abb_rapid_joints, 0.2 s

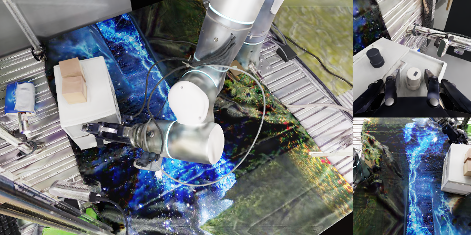R joints 37 -37 -6 120 -89 31 47, 682 93 150, 64 -64 -43, 49 -10 87, 45. Camera 614 504 895, -24 -39 -89, -88 47 3
MoveAbsJ [36.7,-36.7,-5.9,120.2,-89.1,30.6,46.6], vmax, fine, tool0;
g_MoveTo 45.2;

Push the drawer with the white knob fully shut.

MoveAbsJ [37.6,-36.9,-5.6,119.7,-87.7,29.7,46.2], vmax, fine, tool0;
